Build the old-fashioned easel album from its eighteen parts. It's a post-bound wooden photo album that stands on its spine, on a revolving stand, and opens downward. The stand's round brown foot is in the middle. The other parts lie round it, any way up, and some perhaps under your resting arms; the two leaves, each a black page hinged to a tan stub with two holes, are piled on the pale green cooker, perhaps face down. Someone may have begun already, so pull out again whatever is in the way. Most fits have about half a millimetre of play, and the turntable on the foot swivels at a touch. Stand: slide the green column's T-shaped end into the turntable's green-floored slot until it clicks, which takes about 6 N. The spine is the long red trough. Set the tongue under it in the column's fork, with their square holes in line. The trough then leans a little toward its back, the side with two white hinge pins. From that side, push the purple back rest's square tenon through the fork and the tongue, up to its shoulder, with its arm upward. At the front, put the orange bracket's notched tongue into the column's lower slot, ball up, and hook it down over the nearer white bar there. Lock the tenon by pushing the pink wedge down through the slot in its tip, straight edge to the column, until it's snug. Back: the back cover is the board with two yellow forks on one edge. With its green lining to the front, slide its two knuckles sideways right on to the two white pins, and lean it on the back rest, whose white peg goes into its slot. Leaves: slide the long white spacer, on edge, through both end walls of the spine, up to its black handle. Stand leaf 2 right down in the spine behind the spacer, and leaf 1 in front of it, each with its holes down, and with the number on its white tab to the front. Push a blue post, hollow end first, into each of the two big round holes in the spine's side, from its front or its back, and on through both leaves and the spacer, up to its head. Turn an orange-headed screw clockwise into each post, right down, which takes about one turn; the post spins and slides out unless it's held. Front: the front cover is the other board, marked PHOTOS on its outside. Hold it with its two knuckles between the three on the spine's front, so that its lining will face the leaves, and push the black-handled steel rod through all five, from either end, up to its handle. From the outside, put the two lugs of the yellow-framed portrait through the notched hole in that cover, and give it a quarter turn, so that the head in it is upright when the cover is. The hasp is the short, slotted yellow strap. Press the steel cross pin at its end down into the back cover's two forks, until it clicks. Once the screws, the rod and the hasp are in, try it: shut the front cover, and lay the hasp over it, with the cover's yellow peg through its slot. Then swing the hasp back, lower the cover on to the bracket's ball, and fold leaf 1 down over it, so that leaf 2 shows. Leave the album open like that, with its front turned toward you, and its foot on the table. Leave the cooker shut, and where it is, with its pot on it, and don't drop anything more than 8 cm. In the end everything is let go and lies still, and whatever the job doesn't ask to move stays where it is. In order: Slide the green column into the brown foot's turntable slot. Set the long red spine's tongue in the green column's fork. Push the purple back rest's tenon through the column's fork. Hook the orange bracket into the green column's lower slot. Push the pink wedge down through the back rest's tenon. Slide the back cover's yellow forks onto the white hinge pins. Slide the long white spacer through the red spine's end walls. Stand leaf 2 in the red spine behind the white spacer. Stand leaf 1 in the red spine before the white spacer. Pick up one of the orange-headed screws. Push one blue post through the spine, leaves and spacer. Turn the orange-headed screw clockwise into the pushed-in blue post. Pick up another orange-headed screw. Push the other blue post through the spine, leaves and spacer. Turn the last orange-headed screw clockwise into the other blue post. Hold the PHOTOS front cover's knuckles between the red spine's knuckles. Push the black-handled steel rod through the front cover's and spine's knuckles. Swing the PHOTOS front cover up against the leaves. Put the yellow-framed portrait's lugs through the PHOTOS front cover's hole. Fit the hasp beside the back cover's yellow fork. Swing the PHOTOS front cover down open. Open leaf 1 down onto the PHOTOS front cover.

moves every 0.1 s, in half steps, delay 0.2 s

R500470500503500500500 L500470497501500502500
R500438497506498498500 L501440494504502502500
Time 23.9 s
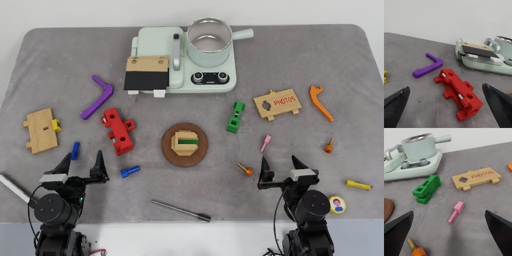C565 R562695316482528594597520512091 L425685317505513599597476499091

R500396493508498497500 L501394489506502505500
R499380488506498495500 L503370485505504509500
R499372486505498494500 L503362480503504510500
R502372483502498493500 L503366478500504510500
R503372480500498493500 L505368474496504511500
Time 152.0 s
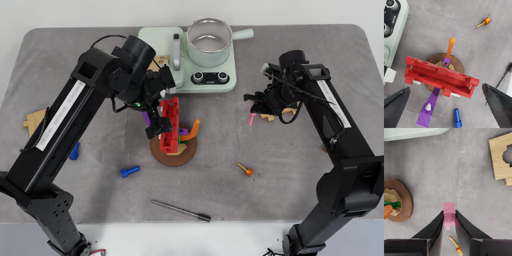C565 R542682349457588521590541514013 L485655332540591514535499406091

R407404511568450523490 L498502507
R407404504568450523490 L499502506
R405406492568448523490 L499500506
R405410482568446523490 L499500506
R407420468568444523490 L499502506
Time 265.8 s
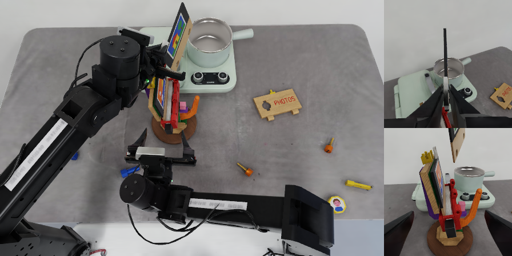C565 R481665324504516599600502496090 L485626355533542585594490468005

R503504500 L463548452460468498496
R503504500 L465534464473476501496
R504504499 L472522474480482500496
R504504499 L485506487490490500496
R503504500 L495496496
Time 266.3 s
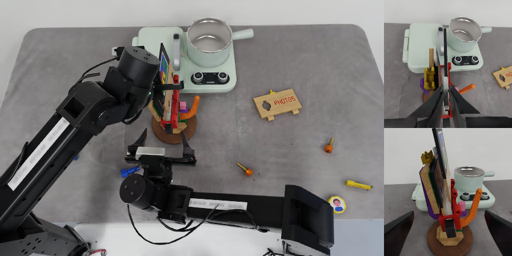C565 R481665324504516599600502496090 L478638345515567573598483495005

R503504500 L498492501
R504504499 L500490503
R504504499 L500490503
R503504500 L500490503
R503504500 L500490503
R504504499 L500490503
R504502499 L500490503
R503504500 L501490502
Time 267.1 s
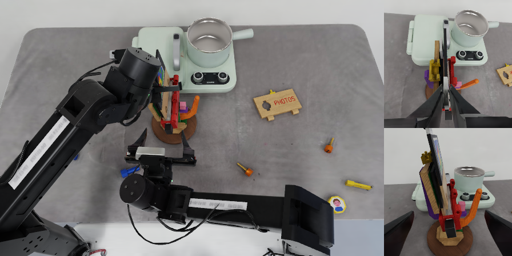C565 R481665324504516599600502496090 L477638344513569571598483498005

R503504500 L501494502
R504504499 L501496502
R503504500
R503504500
R504502499
R503502500
R503504500
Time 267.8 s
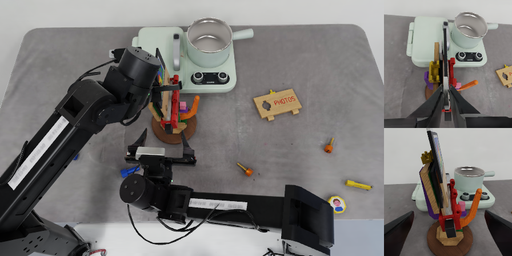C565 R481666324504516599600502496090 L477638344514568572598483498005

R504504499
R503502500 L503504500
R503504500 L507510500
R504504499 L509516498
R504502499 L506512498
R503504500 L504510499
R503504500 L506512501
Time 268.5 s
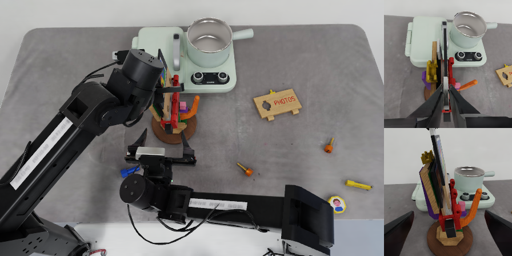C565 R481666324504516599600502496090 L478639344514568572598483497005

R503504500 L508516501
R504504499 L506512501
R503504500 L503506500
R503502500
R503502500
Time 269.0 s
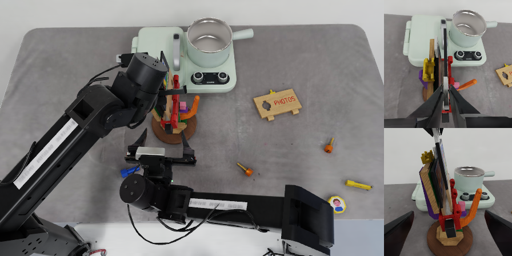C565 R481666324504516599600502496090 L479641345514567573598483497005

R503502500
R503502500
R503502500
hold
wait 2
L502508499501500502505
